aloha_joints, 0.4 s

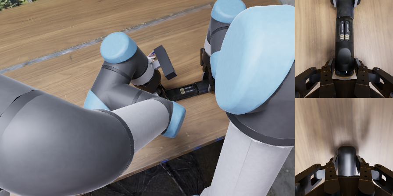R joints -208 -77 128 -140 -90 67, 456 -341 34, 0 0 -100, -100 10 0, 36. L joints -229 -56 107 -158 -108 44, 472 -197 24, -5 -42 -91, -100 10 1, 39. Camera 2 58 879, 48 -21 -85, -40 -92 0
[-3.989, -0.985, 1.871, -2.758, -1.883, 0.774, 0.46, -3.630, -1.346, 2.226, -2.452, -1.568, 1.178, 0.42]

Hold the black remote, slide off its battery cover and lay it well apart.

[-3.989, -0.985, 1.871, -2.758, -1.883, 0.774, 0.00, -3.670, -1.352, 2.212, -2.433, -1.570, 1.139, 0.00]
